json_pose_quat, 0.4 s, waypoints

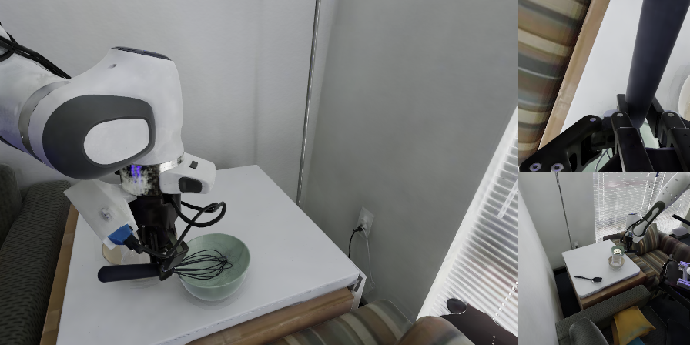R 555 -25 115, -3 2 -100, 21 98 2, 22. Camera 324 -347 498, 76 46 -46, 54 -84 5
{"arm": {"position": [0.555, -0.025, 0.115], "rotation": [0.017, -0.104, -0.994, -0.009], "gripper": 0.022}}

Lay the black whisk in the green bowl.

{"arm": {"position": [0.553, -0.025, 0.119], "rotation": [0.016, -0.108, -0.994, -0.008], "gripper": 0.044}}
